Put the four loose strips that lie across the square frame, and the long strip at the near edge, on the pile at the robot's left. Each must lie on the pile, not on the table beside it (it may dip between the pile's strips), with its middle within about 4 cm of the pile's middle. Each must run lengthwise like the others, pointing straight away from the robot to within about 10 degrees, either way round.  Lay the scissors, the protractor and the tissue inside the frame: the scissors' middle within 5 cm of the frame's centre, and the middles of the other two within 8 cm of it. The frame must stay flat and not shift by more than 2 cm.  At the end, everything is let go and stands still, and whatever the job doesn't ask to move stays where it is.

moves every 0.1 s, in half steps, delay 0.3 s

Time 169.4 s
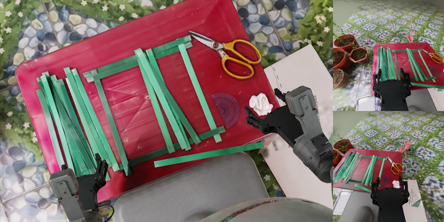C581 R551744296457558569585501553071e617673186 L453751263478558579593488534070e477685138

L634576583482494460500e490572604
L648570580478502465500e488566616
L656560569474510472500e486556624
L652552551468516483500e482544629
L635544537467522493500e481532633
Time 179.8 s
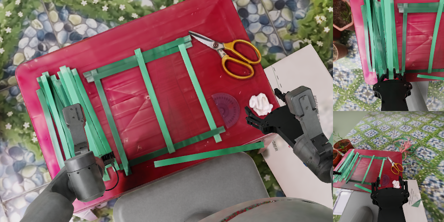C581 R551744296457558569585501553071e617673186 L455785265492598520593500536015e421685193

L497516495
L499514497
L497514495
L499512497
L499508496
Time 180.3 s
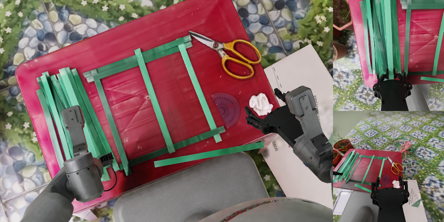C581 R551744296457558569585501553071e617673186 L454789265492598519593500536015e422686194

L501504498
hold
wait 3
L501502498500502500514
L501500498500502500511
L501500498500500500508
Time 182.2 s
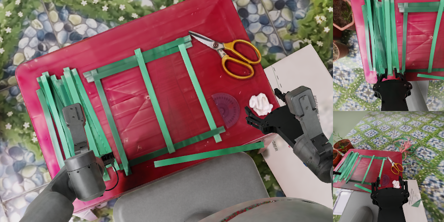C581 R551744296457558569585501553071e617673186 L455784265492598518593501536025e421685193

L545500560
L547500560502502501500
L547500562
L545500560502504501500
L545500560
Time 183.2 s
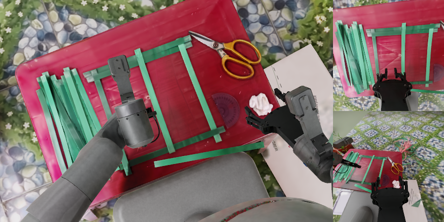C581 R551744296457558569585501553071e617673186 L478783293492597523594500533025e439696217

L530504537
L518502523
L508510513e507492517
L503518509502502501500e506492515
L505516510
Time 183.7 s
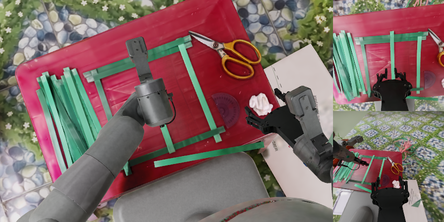C581 R551744296457558569585501553071e617673186 L488784305492597524595500533025e449696228

L506514508
L504512508
L504510508
L504510508
L504510508
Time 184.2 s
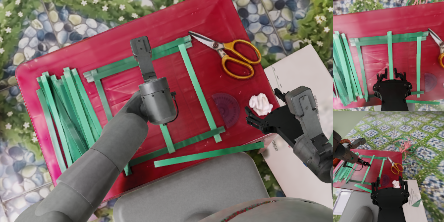C581 R551744296457558569585501553071e617673186 L489788306492597524595500532025e452696230

L502508507
L503502505
L501498504
L501498504
L501498504
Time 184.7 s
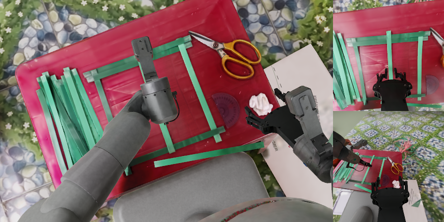C581 R551744296457558569585501553071e617673186 L490791307492597524595500532025e454696232

L501498504
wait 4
R497502501e501504503
R490508505496504505500e501512511
R479518512492508510500e501526522
R467528516487510513500e501538534
R456538517485510514500e501548547
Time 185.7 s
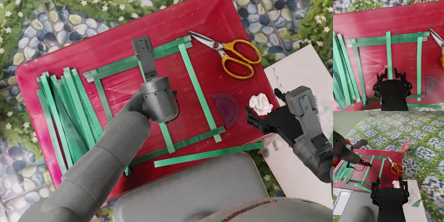C581 R551745296457558569585502552071e617674187 L490791308492597524595500532025e454696232

R446544518481510513500e499554559
R439554513475508511500e498558569
R433558511474504508500e496558581
R435564505472502503500e495556589
R439566500471498499500e493550597
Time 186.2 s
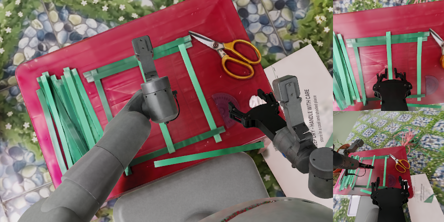C581 R542755299457564564589518541071e617684197 L490791308492597524595500532025e454696232

R446566497470494494500e491544602
R461566495471492486500e489536608
R477560499473490480500e486528609
R493554502475488475500e487518607
R511546510478488471500e486510603
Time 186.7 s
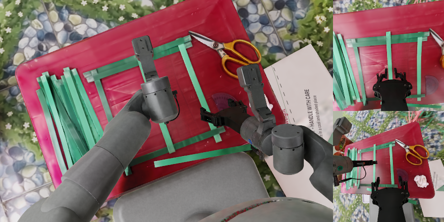C581 R528773297459580544590528533071e616696219 L490791308492597524595500532025e454696232

R524538517482488471500e488500597
R537530523487490470500e490494587
R542520527488490473500e491490577
R543512529491492476500e493486565
R541506529494494479500e495486553
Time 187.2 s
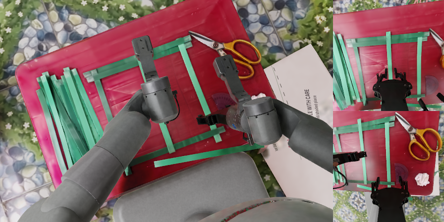C581 R530786296477595521592515536071e613699244 L490791308492597524595500532025e454696232

R531504521497496484500e495490539
R518500517499498491500e497494522
R508500509e499496510
R503500503
hold
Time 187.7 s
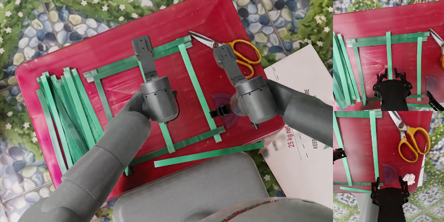C581 R539789301493599513592501540071e611697257 L490791308492597524595500532025e454696232

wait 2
R501504503 L498504499
R502508507500498500500 L497508501
R502508507 L498510499
R503508505 L498510499
R501510504501498498500 L498510499
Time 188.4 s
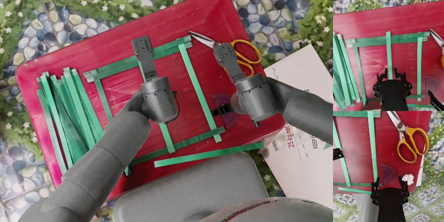C581 R540789302494599513591501540071e611697258 L490791308492597525595500532025e454696232

R501510504 L498510499
R497510503 L501510498
R499512502 L501512498
R497510501 L501510498
R497510501 L501506496
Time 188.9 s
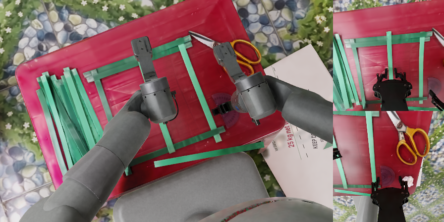C581 R541792303495599513591500542071e610697259 L489793308492597525595500532025e455696232

R497510501 L501504496
R498510499 L501504496
R497508501 L501502496
R497506501 L501502496
R497504501
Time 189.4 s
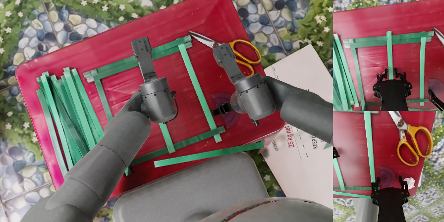C581 R541794303495599513591499542071e609697259 L489794309492597525595500532025e456696233

R497504501
R497506501
R497506501
R497504501
R497504501
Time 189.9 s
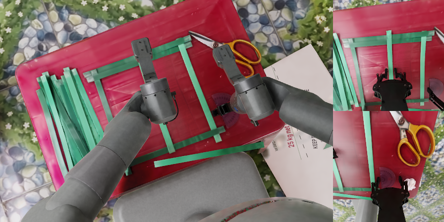C581 R541796303495599512591500542071e609697259 L489795308492597525595500532025e456696232

R497506501
R500508500
R500500500
R500500500
hold
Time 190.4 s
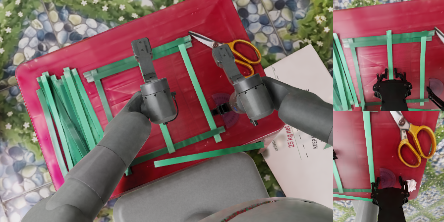C581 R540796304494599513591500542071e608697260 L490795308492597525595500532025e456696232

R496498501
L500504500
L500510500
R500500500499500502479 L500510500500500500493
R500500500499500502480 L502508501500500500493
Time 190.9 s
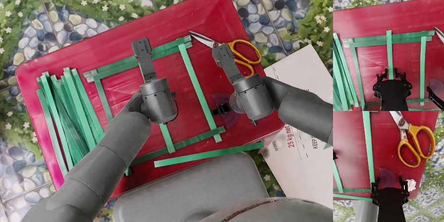C581 R541796304495599513591499542071e608697260 L490795308492597525595500532025e456696232

R502500501500500500486 L500504500500500500485
L498502499500500500489
L498502499500500500493
L498502499500500500494
R500500500500500500506 L498502499500500500494
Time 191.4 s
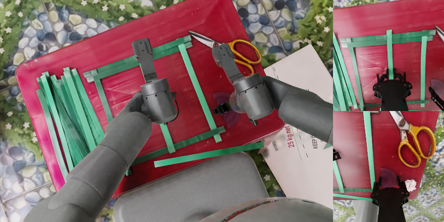C581 R540796304494599513591500542055e608697260 L490796308492597525595500532015e456696233

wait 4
R498468499 L498468499
R498436499 L496436499
R473438506 L477434494
R449456506502502501500 L453450490
R435464504 L440464484502498501490
R430478508 L438476483502496501490
R425492509499502502500 L435488480
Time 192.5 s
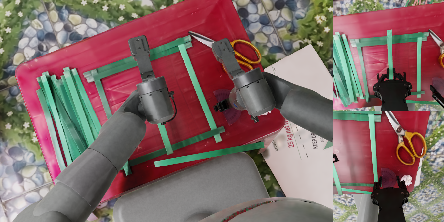C581 R538787304495599513591499541055e608697260 L487787306492597524595500531015e450695230

R422496507499504502500 L428494476
R448496504 L457496483
R450498504 L457498483500498500490
R441500507501502498500 L448496480
R420496507 L427496473500496500490
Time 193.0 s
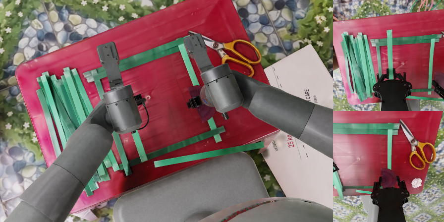C581 R521783305494599513592500539055e595702262 L470783301491596525594500533015e437692222

R447496507502502501500e458498519 L455496485
R451498507e459494520 L457498483
R442498510500502500500 L448496480500498500490
R422494507499502502500 L426496475
R449496506 L456496485
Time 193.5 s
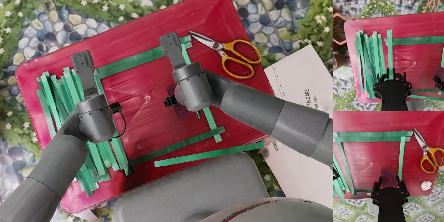C581 R508783306495599513593500538055e582703264 L458782296491596525594500535015e429689215

R451498507502502501500 L455500485
R441500507 L447504482501498498490
R420494507500502500500 L426506475
R449494506e453476526 L453504484
R455510508e456474525 L473522491
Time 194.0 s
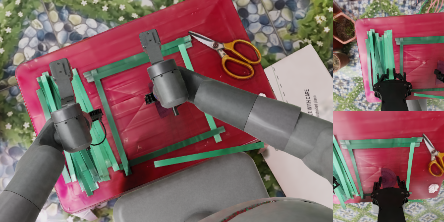C581 R495783307495599513593500536055e570701267 L445782291491597525593500536015e424686210

R458526513503502499500 L487534496
R451524507 L486538491
R461518504 L491530495
R481522506 L496516499
R492522504 L500504500
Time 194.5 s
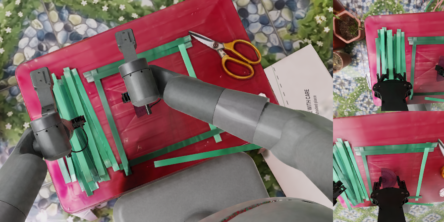C581 R481786308495599512594500534055e555696271 L436787288490596524593500537015e421684207

R499522504
R497518503e484486509
R499512504e487484515
R499510508
R499510508
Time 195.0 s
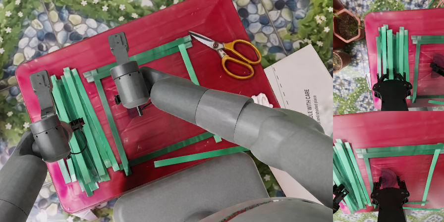C581 R477792308495599512594501534055e547692271 L434790287490597524593500537015e422685207

R502510511
R499510508
R499504508
R499500508
R497498508
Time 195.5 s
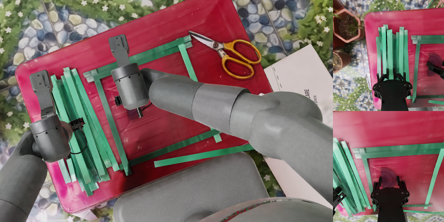C581 R477796308494599512594501533055e544688274 L435790287490597524593500537015e422685207

R496500505
R496500505
R497500503
hold
hold
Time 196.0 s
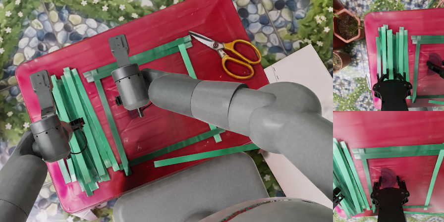C581 R477796309495599513594501534055e543686276 L435790288490597524593500537015e422685207

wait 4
R500500500500500500514 L500500500499498502514
R500500500500500500508 L500500500500498500511
R500500500500500500505 L502500501500500500509
hold
hold
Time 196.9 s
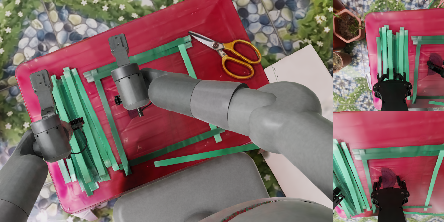C581 R477796309495599513594501534061e543686276 L435790288490596524593501538020e422685207

hold
hold
R501470498
R501440496
R520434509501494503500
R537440515501488503500
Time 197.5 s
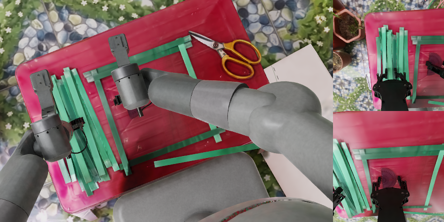C581 R477796309495599513594501534064e543686276 L435790288490596524593501538025e422685207

R545456517500490500500
R548474520501486503482 L503478497500502500500
R559490524501482503482 L508456494500504500500
R574500531503482499488 L506446494
R573500529503482499500 L518462496501514498500
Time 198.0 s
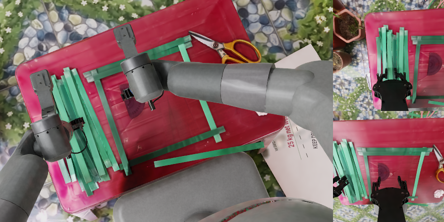C581 R483782310493599513591501541061e561685286 L435790287490597524593501538025e422684207

R571498528502480501500 L534478494503524499500
R573500529502482501500 L539486490503526499500
R573498529503482499500 L540494488501526498500
R573498529503480499500 L537498489500526500500
R571498528502482501500 L539500490500526500500
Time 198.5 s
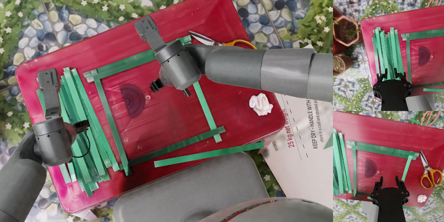C581 R500781317489599513583502555047e578681292 L441781286493596526597500526025e419681204

R573500529502482501500 L539500490501526498500
R575500527503482499500 L539500490503526499500
R573498529503482499500 L537500491503526499500
R571498528502482501500 L539502490501526498500
R573498529502482501500 L539500490500526500500
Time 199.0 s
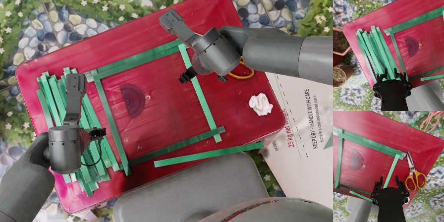C581 R516781323486598512572502569047e592675294 L451781283500596528600499503025e418680204

R575500527503482499500 L541500491500526500500
R573502527503482499500 L543500491501526498500
R573504527503482499500 L541500491501526498500
R573504529503482499500 L539500490503526499500
R556528523503488499500 L548500489503532499500
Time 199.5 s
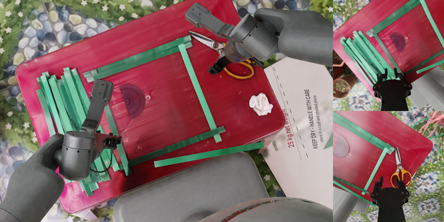C581 R532781329483598511561501579047e602669295 L460781281506596528598499482025e417679205

R539552517503492499500 L558500486500538500500
R520542503 L562500485500540500500
R513518494 L561500487503538499500
R503502497 L559502486503538499500
L561500487503540499500
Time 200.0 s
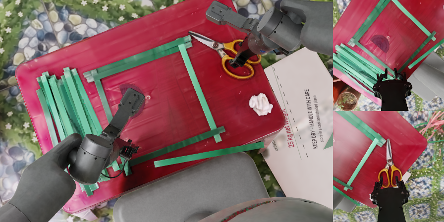C581 R546786335481598511550500587047e606666295 L473782277515595525588499452025e418678210

L559500486503540499500
L559500486501538498500
L559500486501538498500
L559500488503540499500
L557502488502540501500
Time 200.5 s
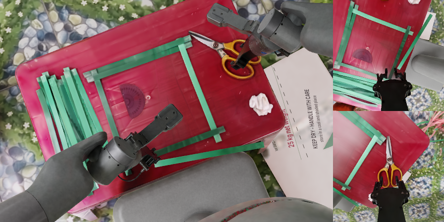C581 R546787335482598511549500587047e606666294 L487782274524595521568499427025e420677217

L557502488502538501500
L554504489503536499500
L546504488503532499500
L532504492502524501500
L518514498500514500500
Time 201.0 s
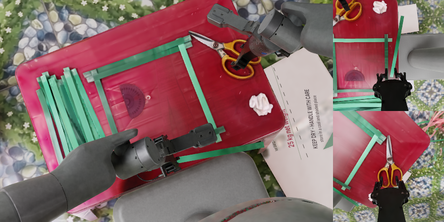C581 R547788335482598510549500587047e606666294 L505782269532594512536500407025e426676229

L508522501500508500500
L502524501
L506520496499504502500
L503516497
L503514497498504499500
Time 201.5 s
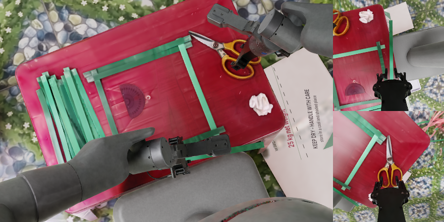C581 R547788335482598511549500587047e606666294 L511785268534594508521501402025e431676236

L501514496
L503514499
L503512497500502500500
L501508498
L499504497
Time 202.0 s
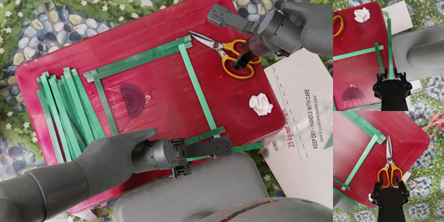C581 R547788335482598511549500587047e606666294 L512789268533594507519500402025e434678237

hold
hold
R499506502
R501510504
R499512504
R499514502 L498506499
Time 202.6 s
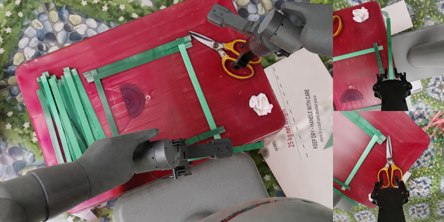C581 R547788335482598511549500587047e606667294 L513790268534594507518501402025e434679237

R500514500497500501500 L498510499
R500514500 L499512497
R499514502 L501512498
R499516497 L501512498
R499516497 L500510500
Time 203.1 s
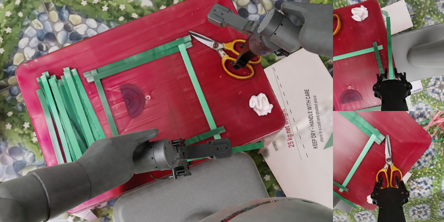C581 R547790336481598510549500587047e604668294 L512791267534594506518500402025e435679237

R499514497 L500510500
R499514497 L500512500
R501514498 L500512500
R501510498 L498510499
R499504497 L500506500
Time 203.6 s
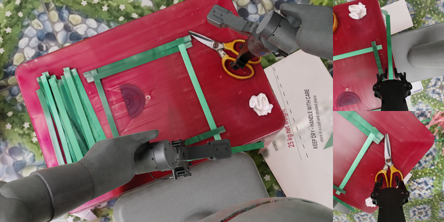C581 R547794336481598510550501587047e602670294 L513794267534594506518500402025e436680237

L500506500
L500504500
L498506499
R500500500 L500500500
hold
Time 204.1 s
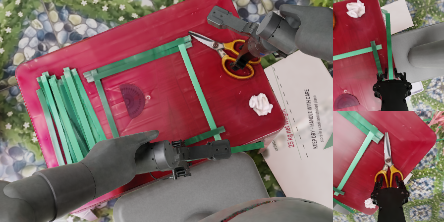C581 R547795336481598510550501587047e601671294 L513796267534594506518500402025e437681237

L498498499
hold
R499500502500500500466 L498500499
R499500502500500500466 L497502501
R499500502500500500476 L497504501500500500492
R500498500500500500485 L499504502500500500492
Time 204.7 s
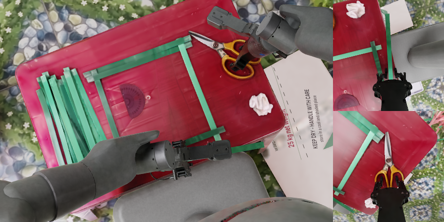C581 R547795336482598510549501587042e601671294 L513795267534594506517500402025e437681237

R500498500500500500485 L499504502500500500485
R499500502500500500485 L498502499500500500490
L498500499500500500494
L500500500500500500495
L500502500500500500495
